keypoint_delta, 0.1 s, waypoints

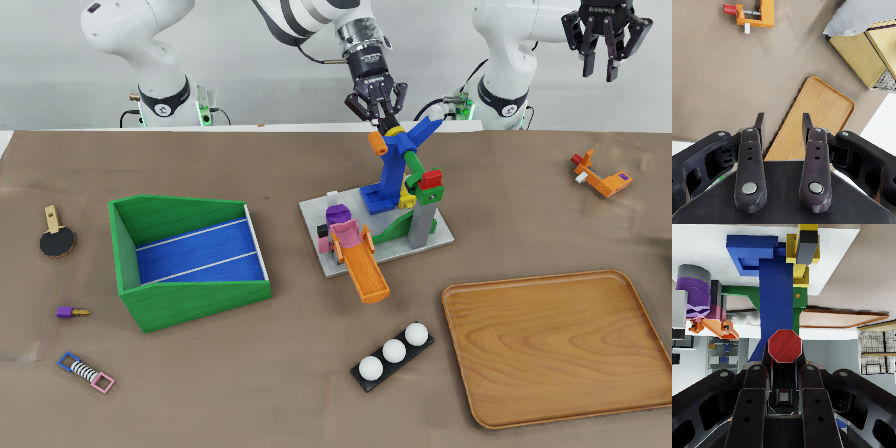R 120 754 767, 29 49 -82, 94 1 34, 20. L 448 555 709, 22 93 -30, 57 -38 -73, 38. Camera 896, 2 82 58, 100 -2 0

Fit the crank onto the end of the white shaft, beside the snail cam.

R501499498515499505485499493 L500500500503498497497501503
